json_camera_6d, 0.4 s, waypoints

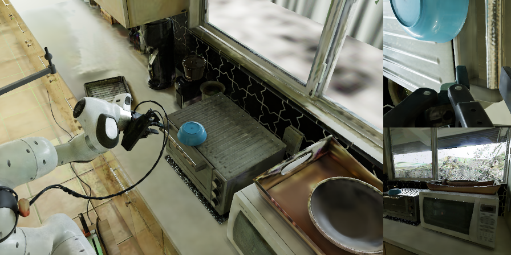R -129 4 1261, 64 19 75, -59 74 32, 32. Camera 1173, 0 -73 -69
{"arm": {"position": [-0.129, 0.004, 1.261], "rotation": [0.488, 0.649, -0.583, -0.595, 0.736, 0.322], "gripper": 0.032}}

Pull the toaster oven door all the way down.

{"arm": {"position": [-0.124, -0.007, 1.266], "rotation": [0.565, 0.570, -0.597, -0.508, 0.810, 0.293], "gripper": 0.032}}
